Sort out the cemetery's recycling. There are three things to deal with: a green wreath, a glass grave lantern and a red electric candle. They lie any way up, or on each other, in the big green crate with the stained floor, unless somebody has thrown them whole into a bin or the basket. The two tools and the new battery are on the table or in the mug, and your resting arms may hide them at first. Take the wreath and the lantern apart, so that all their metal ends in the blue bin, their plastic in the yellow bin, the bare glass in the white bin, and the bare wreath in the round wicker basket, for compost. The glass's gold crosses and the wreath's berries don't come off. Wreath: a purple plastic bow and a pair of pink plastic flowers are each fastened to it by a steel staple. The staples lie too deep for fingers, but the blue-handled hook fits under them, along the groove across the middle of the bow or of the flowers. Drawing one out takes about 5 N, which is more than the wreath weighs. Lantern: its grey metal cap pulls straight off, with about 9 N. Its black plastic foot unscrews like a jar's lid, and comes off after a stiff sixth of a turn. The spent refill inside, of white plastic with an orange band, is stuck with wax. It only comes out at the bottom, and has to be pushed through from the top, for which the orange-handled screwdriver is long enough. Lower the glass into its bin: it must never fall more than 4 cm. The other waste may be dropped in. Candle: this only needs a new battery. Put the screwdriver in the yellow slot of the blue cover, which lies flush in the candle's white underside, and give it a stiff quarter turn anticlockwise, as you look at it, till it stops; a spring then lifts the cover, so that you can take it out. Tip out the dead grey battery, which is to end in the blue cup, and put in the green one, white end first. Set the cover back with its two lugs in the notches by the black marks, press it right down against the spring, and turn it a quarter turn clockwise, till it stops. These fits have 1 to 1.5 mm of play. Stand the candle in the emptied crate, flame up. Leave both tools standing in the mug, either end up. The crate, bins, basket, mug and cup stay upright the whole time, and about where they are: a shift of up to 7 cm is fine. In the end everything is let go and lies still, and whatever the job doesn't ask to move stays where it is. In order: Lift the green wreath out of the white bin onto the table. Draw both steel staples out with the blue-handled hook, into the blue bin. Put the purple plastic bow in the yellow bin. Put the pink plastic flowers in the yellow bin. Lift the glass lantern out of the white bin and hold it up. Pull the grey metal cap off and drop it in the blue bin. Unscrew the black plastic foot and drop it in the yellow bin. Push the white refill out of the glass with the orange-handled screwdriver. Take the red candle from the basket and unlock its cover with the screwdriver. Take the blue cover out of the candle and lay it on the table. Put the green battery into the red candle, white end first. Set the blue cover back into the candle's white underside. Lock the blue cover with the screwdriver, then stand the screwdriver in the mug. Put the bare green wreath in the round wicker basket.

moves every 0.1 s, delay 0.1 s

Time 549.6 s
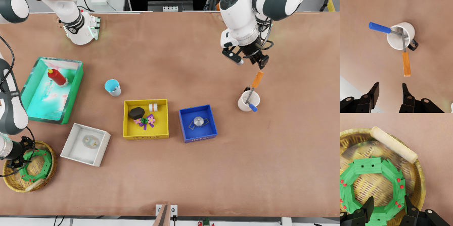C571 R336740279499600498526502597056e347634394 L592690367553584488453540579041e632592457

R503422511503498499500
R503423510503498499500
R503446509502498499500
R503469508
R502489508502498499500
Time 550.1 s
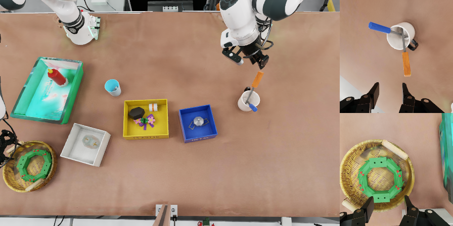C571 R336713279499600498526502597056e349626399 L592690367553584488453540579041e632592457

R502499508503498499500
R501500508503498499500
R501500507502498499500
R501500506502498499500
R501500506502498499500
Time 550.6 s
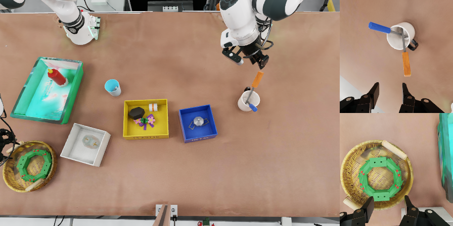C571 R336712280499600498526502597056e349625400 L592690367553584488453540579041e632592457

R501500506502498499500
R501500506502498499500
R501500506502498499500
R501499505
R501499504
R500499502
R500498502
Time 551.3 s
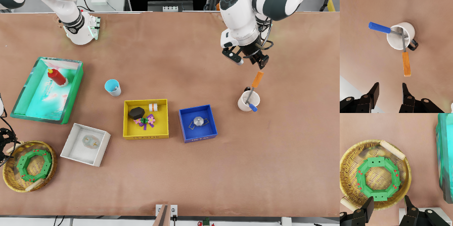C571 R337712281499600500524500597056e349625400 L592690367553584488453540579041e632592457

R499498502
R499498502
R499498502
R499498502
R499498501
R499498501
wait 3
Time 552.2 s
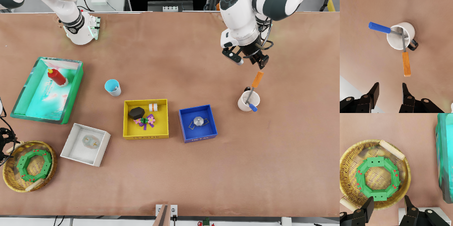C571 R336712281500600500524500597056e349625400 L592690367553584488453540579041e632592457

hold
hold
hold
hold
hold
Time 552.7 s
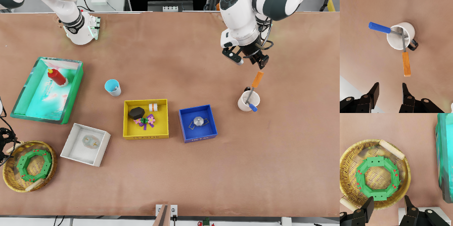C571 R337712281500600500524500597056e349625400 L592690367553584488453540579041e632592457

hold
hold
hold
hold
hold
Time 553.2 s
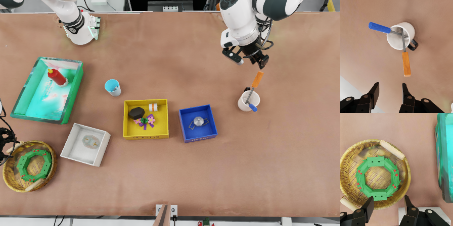C571 R336712281500600500524500597056e349625400 L592690367553584488453540579041e632592458

done
